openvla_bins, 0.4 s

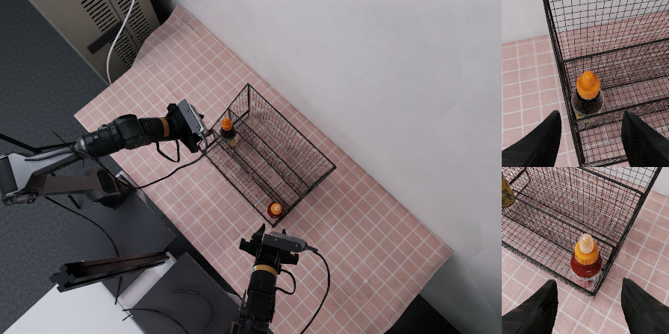R 57 168 801, 20 -49 85, 96 26 -7, 47. L -130 -114 851, 61 -17 78, 50 84 -20, 44. Camera 1066, 0 -23 -97

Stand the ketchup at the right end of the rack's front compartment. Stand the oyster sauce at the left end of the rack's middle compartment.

done
